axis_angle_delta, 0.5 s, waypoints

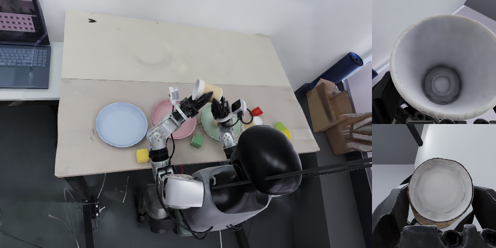R 296 -13 263, 29 57 77, 95 -24 -18, 56. L 303 10 266, 43 -70 57, -68 16 72, 73. Camera -80 304 806, 42 -32 -85, -14 -95 29

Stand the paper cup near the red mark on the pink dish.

right position: 0.0 0.0 0.0; rotation: 0.89 -0.43 0.13 0.6; gripper: 5.4
left position: 0.0 0.0 0.0; rotation: 0.92 -0.24 0.32 0.4; gripper: 6.3
